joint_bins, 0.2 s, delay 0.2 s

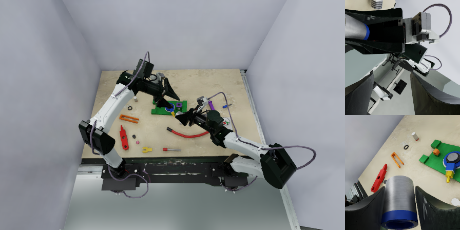R joints 40 64 25 33 -11 34, 251 -33 208, 63 77 -9, 60 -56 -58, 44. L joints -28 96 103 -60 49 -56, 253 0 331, -2 -84 -54, 21 -53 82, 55. Camera -163 8 966, 48 0 -88, -1 -100 -1

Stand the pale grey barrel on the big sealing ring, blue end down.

127 126 126 140 126 128 92 127 129 127 130 127 127 160
